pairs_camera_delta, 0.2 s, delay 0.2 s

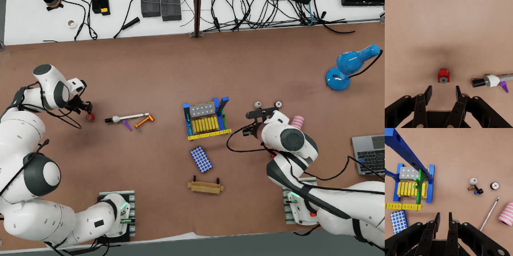R 275 0 965, -6 -11 99, 98 -22 3, 22. L -587 -86 1134, 0 40 92, 100 1 -1, 55. Camera 1203, 0 -14 -99

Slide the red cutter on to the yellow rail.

R: grip=-1 | L: position x=-5 y=-3 z=+8 rotation rx=-0.4 ry=-0.7 rz=-2.0 grip=+1
